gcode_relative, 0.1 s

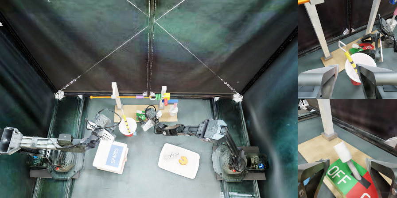R 286 44 49, 64 68 -36, 72 -69 0, 61. L 153 189 224, 70 -44 -57, -53 -85 0, 29. Camera -210 14 1242, 45 -1 -89, 1 -100 2

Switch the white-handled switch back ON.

T1 G91 G1 X8.6 Y4.2 Z0.6 A0.0 B0.0 C0.0 S60.0
T2 G91 G1 X0.0 Y0.0 Z0.0 A0.0 B0.0 C0.0 S29.9
